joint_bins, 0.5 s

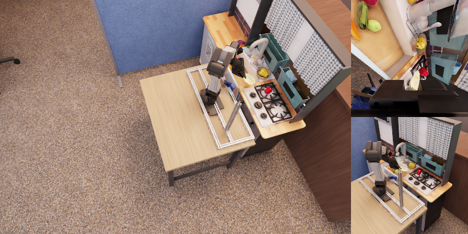R joints 45 79 41 -35 44 -25, 246 63 225, 65 -33 -69, 61 -32 72, 5. Camera -442 -696 1454, 13 44 -89, 96 -29 0

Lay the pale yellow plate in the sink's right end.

144 198 184 95 122 190 12
